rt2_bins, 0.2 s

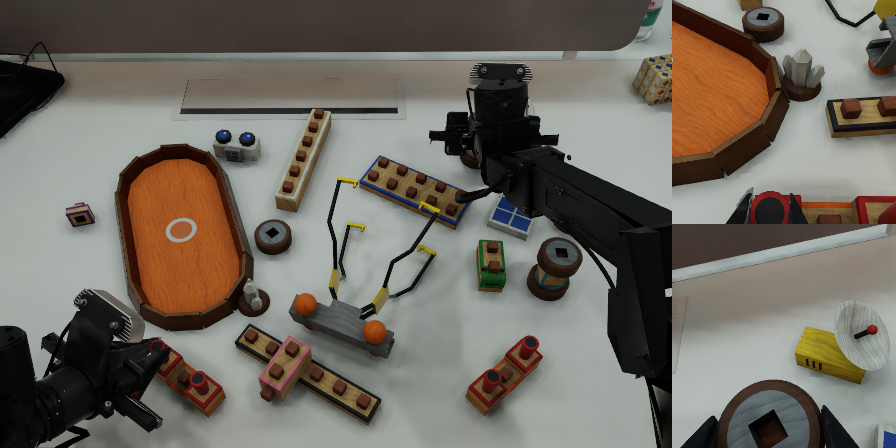R 658 -208 79, 87 -11 -48, -12 -99 0, 51. L 309 220 60, 70 -51 -50, -59 -81 2, 18. Camera -1 3 698, 61 1 -79, 0 -100 -2

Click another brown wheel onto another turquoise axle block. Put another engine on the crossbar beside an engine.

0 128 128 128 130 128 111 143 126 129 124 129 132 129 246
